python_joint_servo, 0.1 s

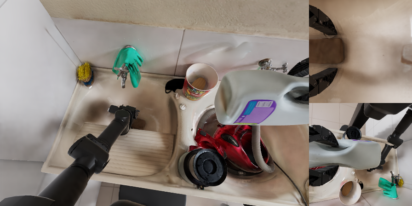R joints -152 -65 126 -94 -48 29 101, 392 -299 458, -14 48 -87, 99 7 -12, 55. L joints -36 6 -32 -31 115 -5 55, 455 208 -242, 4 2 -100, 99 -14 3, 88. Camera 174 13 757, 41 6 -91, 14 -99 0
right.servo_j([-2.662, -1.133, 2.201, -1.634, -0.841, 0.507, 1.758])
right.gripper.move(0.055)
left.servo_j([-0.621, 0.104, -0.566, -0.534, 2.015, -0.086, 0.965])
left.gripper.move(0.088)

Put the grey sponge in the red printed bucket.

right.gripper.move(0.015)
left.servo_j([-0.621, 0.104, -0.566, -0.534, 2.015, -0.086, 0.967])
left.gripper.move(0.048)
